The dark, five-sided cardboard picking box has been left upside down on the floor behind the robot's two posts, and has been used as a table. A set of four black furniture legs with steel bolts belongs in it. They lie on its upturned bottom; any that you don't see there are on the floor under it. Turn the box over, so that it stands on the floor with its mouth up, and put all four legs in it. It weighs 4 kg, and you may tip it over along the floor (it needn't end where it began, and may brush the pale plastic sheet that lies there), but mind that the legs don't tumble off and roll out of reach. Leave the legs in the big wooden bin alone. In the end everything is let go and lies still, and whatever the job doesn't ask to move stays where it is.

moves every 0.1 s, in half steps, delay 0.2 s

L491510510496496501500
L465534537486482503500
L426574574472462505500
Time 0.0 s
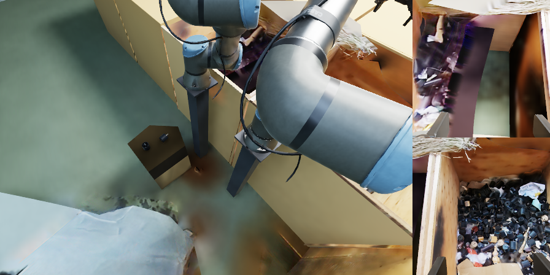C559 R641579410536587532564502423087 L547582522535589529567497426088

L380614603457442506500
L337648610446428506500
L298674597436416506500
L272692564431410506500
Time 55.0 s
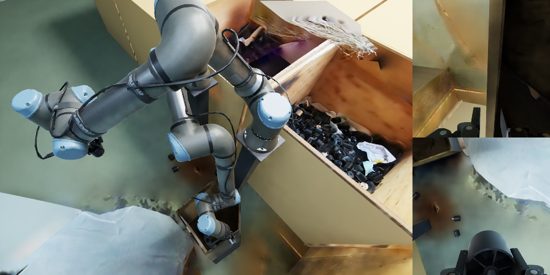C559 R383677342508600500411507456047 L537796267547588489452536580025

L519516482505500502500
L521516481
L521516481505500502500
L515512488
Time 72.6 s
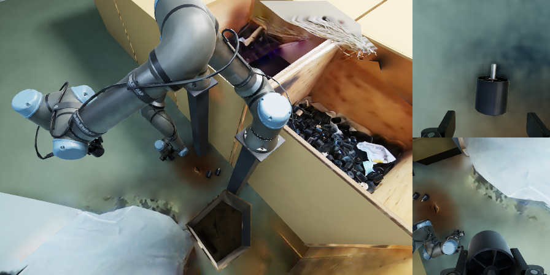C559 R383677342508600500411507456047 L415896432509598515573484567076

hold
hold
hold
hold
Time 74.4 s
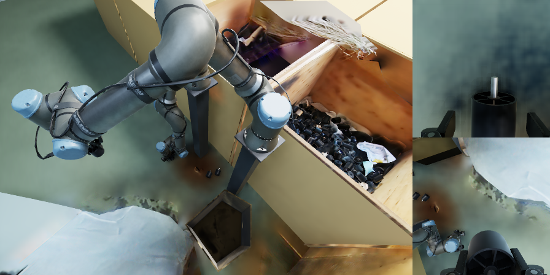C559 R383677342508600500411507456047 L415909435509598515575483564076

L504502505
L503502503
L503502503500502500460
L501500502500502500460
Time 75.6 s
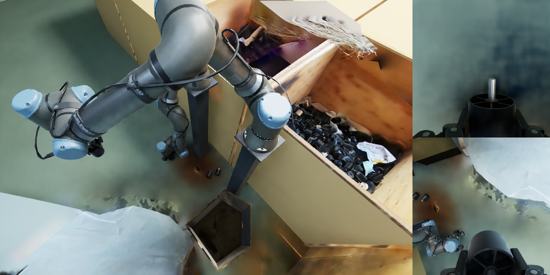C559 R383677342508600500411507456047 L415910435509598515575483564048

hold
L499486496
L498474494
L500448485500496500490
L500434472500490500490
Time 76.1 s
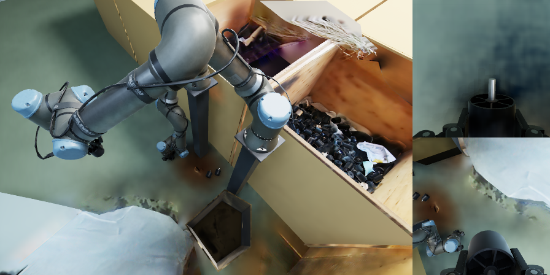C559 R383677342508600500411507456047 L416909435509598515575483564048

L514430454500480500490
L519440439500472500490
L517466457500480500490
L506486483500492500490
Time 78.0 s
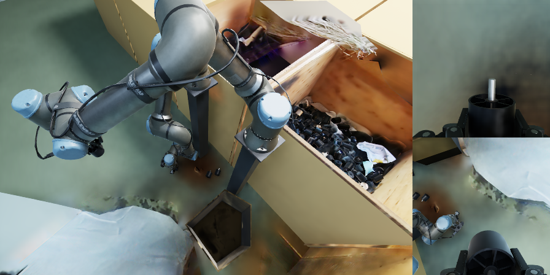C559 R383677342508600500411507456047 L431897402498599517517484597048

L616510418501420502490
L622510428500420500490
L627510441502420499490
L626510455502422499490
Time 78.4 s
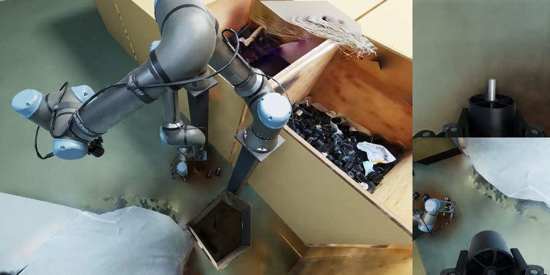C559 R383677342508600500411507456047 L451899386489599513468484594047

L622508467501426502490
L616508478501432502490
L604506487501440502490
L592506494500448500490
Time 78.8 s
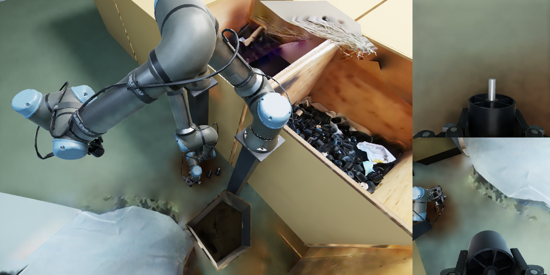C559 R383677342508600500411507456047 L474901377484598507428483568047

L574504501500458500490
L556504501500468500490
L533502502500482500490
L513502501500492500490
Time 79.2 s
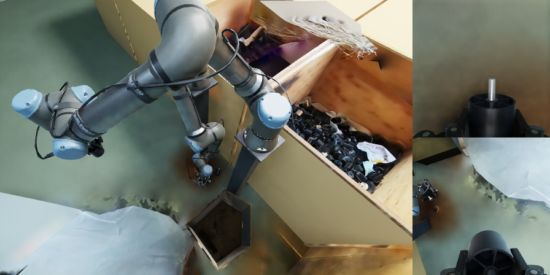C559 R383677342508600500411507456047 L490902376482598502411483542047

hold
hold
hold
hold
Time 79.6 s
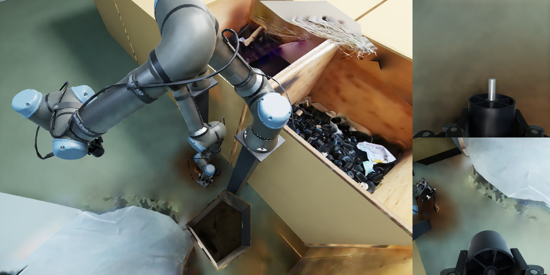C559 R383677342508600500411507456047 L492902376482598501409483537047

L500510500
L500522500501500502490
L500530500
L499530503
L500524500
L500518500
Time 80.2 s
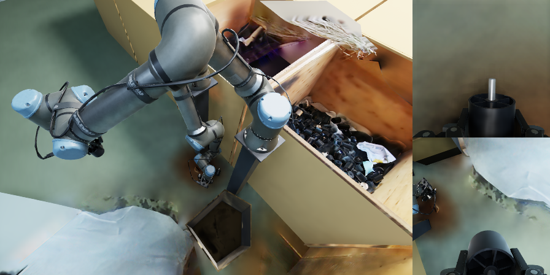C559 R383677342508600500411507456047 L492906376482598501409483537047

L500512500
L500510500
L500506500500498500517
L502502499500498500517
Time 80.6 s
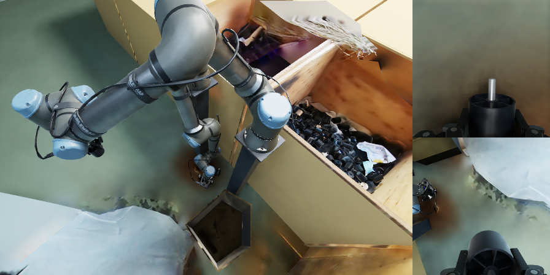C559 R383677342508600500411507456047 L492909376482598501409482537047

L500498500500500500517
L502498499500500500512
L503498497
L503500497
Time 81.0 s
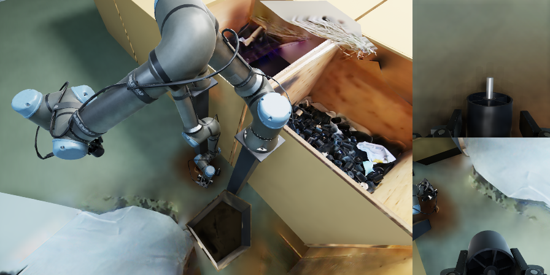C559 R383677342508600500411507456047 L492910377481598501409482537064

hold
hold
hold
hold
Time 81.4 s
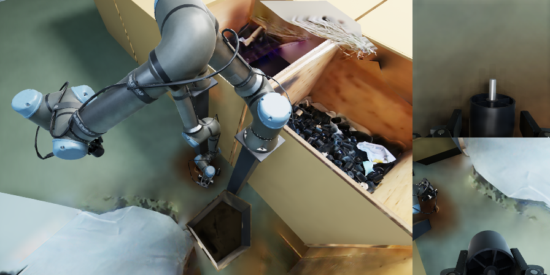C559 R383677342508600500411507456047 L493909376482598501409483537064

hold
L504482499
L506466500
L500432494500506500500
L489414487499512498500
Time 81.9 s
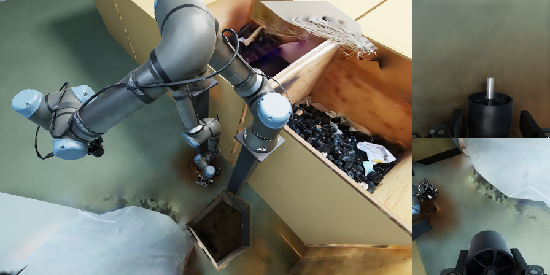C559 R383677342508600500411507456047 L492908377481598501409482537064

L457410483501524497500
L439424477500530496500
L421434480501536497500
L420434482501536497500
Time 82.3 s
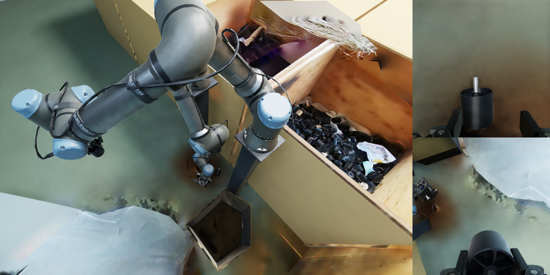C559 R383677342508600500411507456047 L488894375483598503412483545064

L419434485501536497500
L416434490500536496500
L447458495499524498500
L477480496499510498500
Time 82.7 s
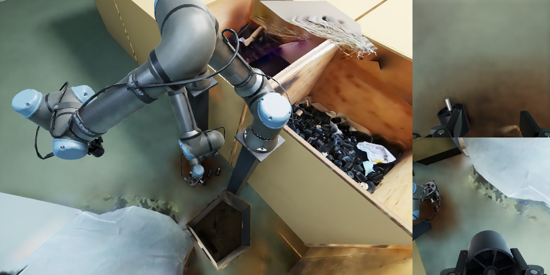C559 R383677342508600500411507456047 L473882373486599508424484563064

hold
hold
hold
hold
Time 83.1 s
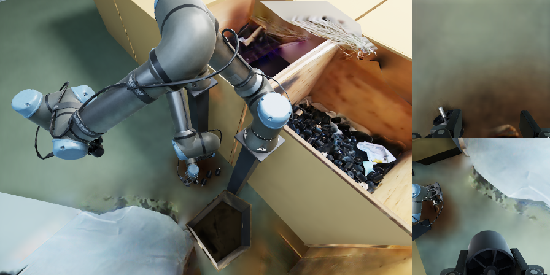C559 R383677342508600500411507456047 L468878373487599509429485569064

L496500500500502500500
L480500504500510500500
L457500511500518500500
L434500518499528498500
L414502527499534498500
L399502538499542498500
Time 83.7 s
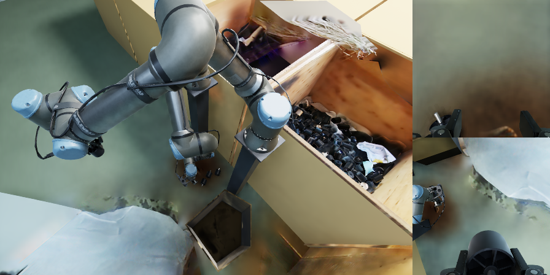C559 R383677342508600500411507456047 L463878374488599510434485574064

L388502553499548498500
L380502573501554497500
L377502587499558496500
L379502602499560496500
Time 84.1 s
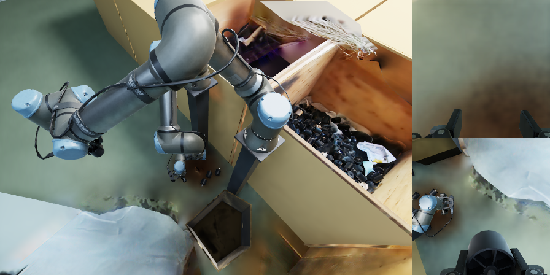C559 R383677342508600500411507456047 L445878381492599512456486589064

L385500612499562496500
L397502627499562498500
L410500632499562498500
L424502633497560499500
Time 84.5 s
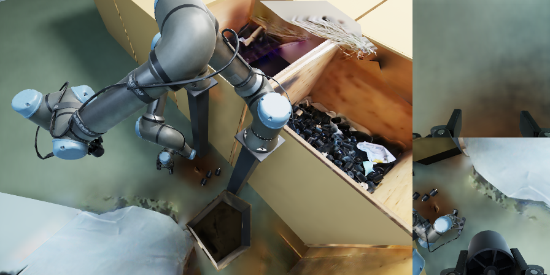C559 R383677342508600500411507456047 L423878400499599513492487599064

L440502636497558497500
L452502629497554499500
L469502622499548498500
L480502607499540498500
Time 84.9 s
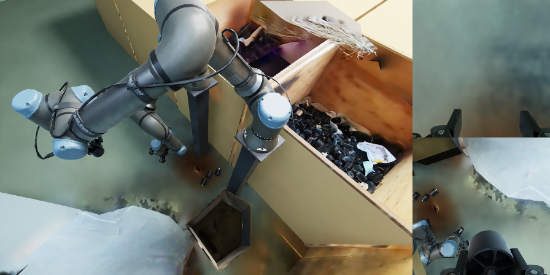C559 R383677342508600500411507456047 L410878424505599510530489595064

L490500588499532498500
L493500565497524499500
L496500540500516500500
L498500518500508500500
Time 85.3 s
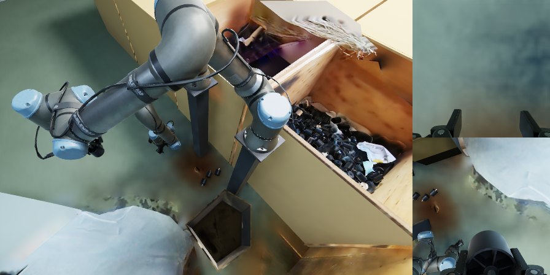C559 R383677342508600500411507456047 L406879442508599508552489585064

L500500504
hold
hold
hold
